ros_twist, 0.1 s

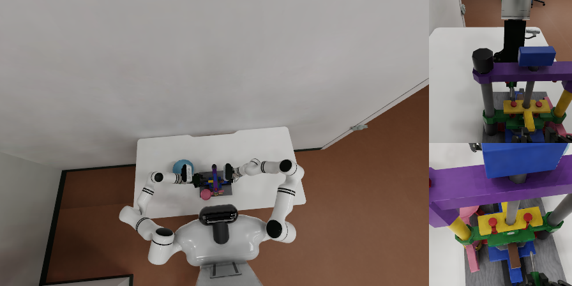R 310 -83 116, 2 37 -93, 99 -11 -2, 10. L 293 73 174, -1 -72 -69, -100 1 1, 25. Camera 74 11 1396, 36 -2 -93, -10 -100 -1

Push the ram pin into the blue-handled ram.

right_twist: {linear: {x: -0.041, y: -0.001, z: 0.009}, angular: {x: 0.00, y: -0.03, z: 0.17}}
right_gripper: {position: 0.000}
left_twist: {linear: {x: 0.000, y: 0.000, z: 0.000}, angular: {x: 0.00, y: 0.00, z: 0.00}}
left_gripper: {position: 0.026}
